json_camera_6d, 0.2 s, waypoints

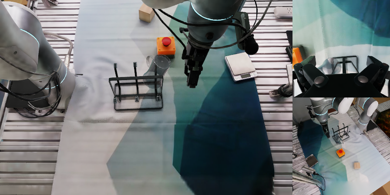R 148 -85 741, 1 37 93, -4 93 -37, 93. Camera 831, -2 -38 -92
{"arm": {"position": [0.148, -0.085, 0.741], "rotation": [0.999, 0.033, -0.028, -0.041, 0.927, -0.373], "gripper": 0.093}}

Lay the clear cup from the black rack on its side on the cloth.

{"arm": {"position": [0.143, -0.089, 0.741], "rotation": [1.000, 0.007, -0.025, -0.016, 0.933, -0.361], "gripper": 0.093}}
